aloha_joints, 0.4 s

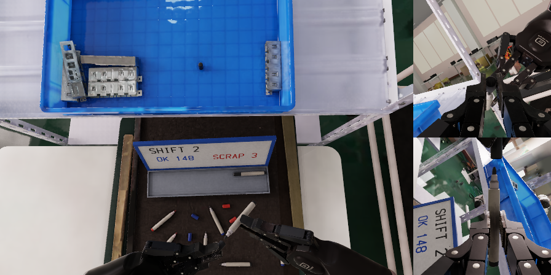R joints 44 -42 -41 67 -22 -61 -88, 407 -26 378, 39 92 -9, 49 -12 86, 9. L joints -37 55 22 -46 28 89 66, 361 30 411, 38 -90 23, -75 -44 -50, 10. Camera 452 25 871, 22 6 -97, 5 -100 -5
[-0.653, 0.953, 0.387, -0.800, 0.481, 1.561, 1.144, 0.10, 0.763, -0.733, -0.715, 1.164, -0.387, -1.065, -1.529, 0.10]

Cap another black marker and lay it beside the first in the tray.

[-0.668, 0.943, 0.424, -0.793, 0.459, 1.554, 1.154, 0.00, 0.765, -0.732, -0.715, 1.164, -0.387, -1.068, -1.528, 0.00]
